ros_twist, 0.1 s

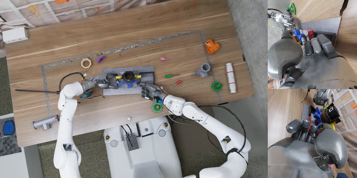R 528 -54 76, 50 87 0, 0 0 100, 14, tips -44 -147 236, -43 -170 235, -11 -127 172, 11 -127 167, 23 -134 139. L 538 66 94, -63 -69 -36, 67 -24 -70, 35, tips -74 142 220, -73 189 222, -32 148 127, -13 151 125, 2 166 111. Camera 290 20 1384, 16 -3 -99, -21 -98 0

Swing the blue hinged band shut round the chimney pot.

right_twist: {linear: {x: 0.000, y: 0.000, z: 0.000}, angular: {x: 0.00, y: 0.00, z: 0.00}}
right_gripper: {position: 0.000}
right_thumb: {thumb_x: 0.000, thumb_y: 0.000, thumb_z: 0.000}
right_index: {index_x: 0.000, index_y: 0.000, index_z: 0.000}
right_middle: {middle_x: 0.000, middle_y: 0.000, middle_z: 0.000}
right_ring: {ring_x: 0.000, ring_y: 0.000, ring_z: 0.000}
right_little: {little_x: 0.000, little_y: 0.000, little_z: 0.000}
left_twist: {linear: {x: 0.011, y: 0.011, z: -0.003}, angular: {x: 0.02, y: -0.01, z: 0.03}}
left_gripper: {position: 0.037}
left_thumb: {thumb_x: 0.000, thumb_y: 0.000, thumb_z: 0.000}
left_index: {index_x: 0.000, index_y: 0.000, index_z: 0.000}
left_middle: {middle_x: 0.000, middle_y: 0.000, middle_z: 0.000}
left_ring: {ring_x: 0.000, ring_y: 0.000, ring_z: 0.000}
left_little: {little_x: 0.000, little_y: 0.000, little_z: 0.000}
